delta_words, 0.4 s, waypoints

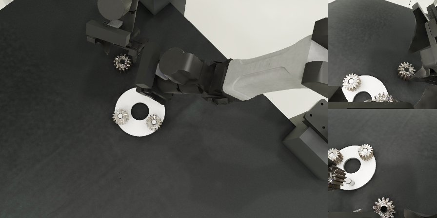R -113 775 306, -23 73 -65, -94 0 33, 74. L -43 755 211, -79 59 18, 23 0 97, 40. Camera 846, 0 98 20, 100 0 0

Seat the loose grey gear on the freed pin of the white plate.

R left 2 up 6 near 4 tipaway 0 close 1 L right 1 down 11 tipright 1 close 13
